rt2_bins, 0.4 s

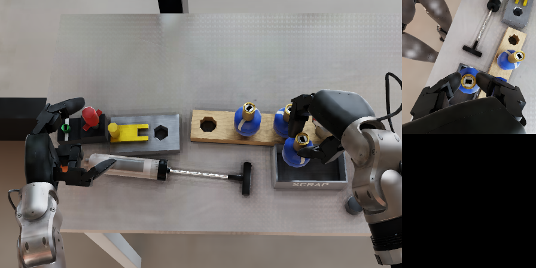R 304 -131 130, -19 47 -86, 93 36 -1, 20, tips -11 69 128, -12 98 125, -47 42 59. L 313 187 156, 50 -86 -2, 86 50 0, 96, tips 17 29 123, 16 142 132, 45 42 56. Camera 8 -4 865, 39 4 -92, 2 -100 -3

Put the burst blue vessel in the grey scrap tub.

0 127 128 116 128 128 128 249 128 128 128 128 128 128 128 128 128 128 128 128 128 128 128 0 128 128 128 128 128 128 128 128 128
